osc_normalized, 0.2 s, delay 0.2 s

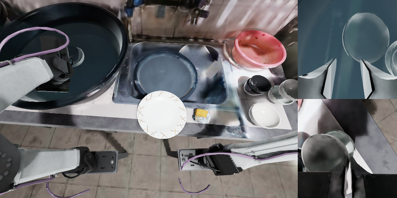R 234 -675 311, 55 -24 -80, -65 -73 -22, 6. L 317 380 292, 16 75 -64, 94 7 32, 45. Camera 42 4 752, 39 -2 -92, -2 -100 2

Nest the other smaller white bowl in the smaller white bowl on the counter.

[0.000, 0.000, 0.000, -0.001, 0.000, 0.005, 1.00, 0.000, 0.000, 0.005, 0.002, 0.002, -0.004, -0.06]
